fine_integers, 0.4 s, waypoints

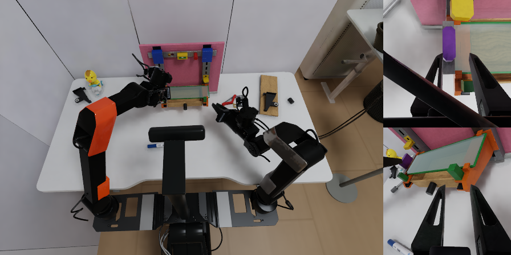R 337 -148 130, 84 52 -17, 34 -75 -57, 27. L 417 87 139, 71 -3 -70, -1 -100 3, 29. Camera -147 -32 806, 49 -1 -87, -5 -100 -1
33675,-14803,13005,-19749,630,-13883,2672,41666,8723,13868,28696,-22,12051,2945

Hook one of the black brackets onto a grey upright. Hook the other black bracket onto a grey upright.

33634,-14744,13025,-19755,674,-13894,2750,41403,9231,14272,28901,-1,12154,3054
